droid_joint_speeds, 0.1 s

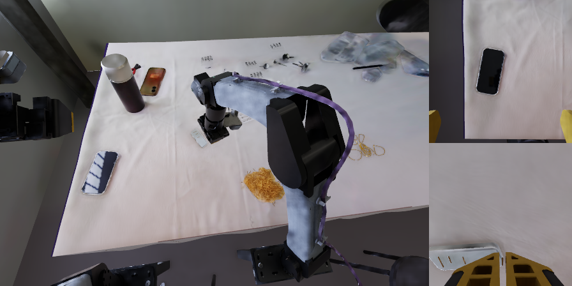R joints 24 125 97 -59 0 93, 390 -59 44, 3 2 -100, -93 -35 -4, 1. L joints 14 78 97 -83 6 12, 278 281 312, 44 0 -90, 1 -100 0, 93. Camera 57 3 584, 50 -11 -86, -12 -99 6

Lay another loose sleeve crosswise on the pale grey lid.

[0.10, 0.50, 0.69, -0.18, 0.03, 0.01, 1.00, 0.00, 0.00, 0.00, 0.00, 0.00, 0.00, 0.00]
